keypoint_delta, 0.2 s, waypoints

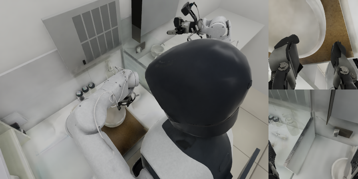R 205 465 777, -88 24 42, 43 1 90, 120. L -70 796 444, -15 99 -3, 95 16 28, 45. Camera 951, 0 81 58, 100 0 0

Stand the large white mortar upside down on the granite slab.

L505500499502501502493499500
